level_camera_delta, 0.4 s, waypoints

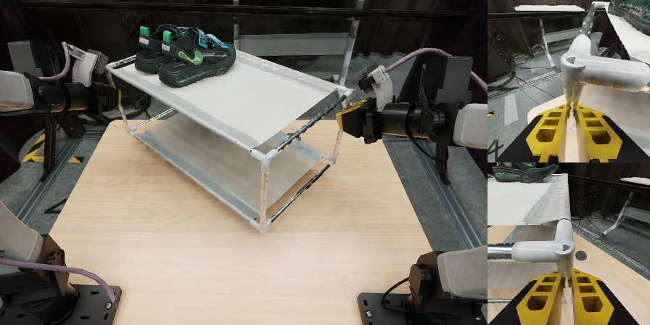R 200 373 492, -68 39 63, 69 2 73, 7. L -322 392 616, 44 46 77, 88 -4 -48, 8. Camera 548, -1 72 69, 100 2 0

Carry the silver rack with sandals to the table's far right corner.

R594497627503478502493 L590492374501439506492
